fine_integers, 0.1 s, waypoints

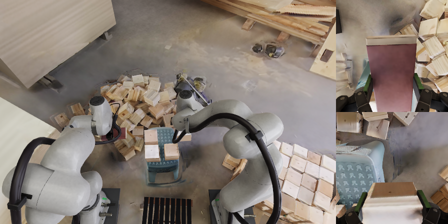R 452 -126 98, 0 -2 -100, 10 -99 2, 89. L 356 298 163, 0 0 -100, 99 11 0, 71. Camera -180 -15 1244, 54 -1 -84, 0 -100 2
45220,-12646,9798,31201,1582,21,8863,35642,29795,16334,-20940,-23413,-31,7136

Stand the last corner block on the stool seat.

44643,-5063,8733,31262,1718,-167,4888,35684,29882,16302,-20902,-23506,12,3090
